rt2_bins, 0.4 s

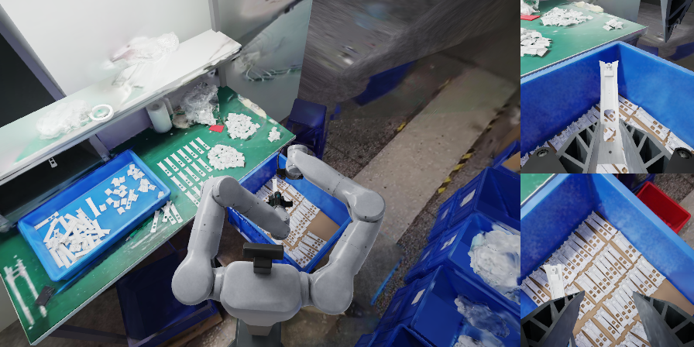R 531 -109 418, 26 0 -96, 4 -100 1, 45. L 475 -45 345, 85 8 -53, 10 -99 1, 17. Camera -178 4 1506, 56 2 -83, 6 -100 1

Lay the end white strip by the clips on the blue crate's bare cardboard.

0 133 141 96 128 129 128 109 132 100 131 131 125 121 255
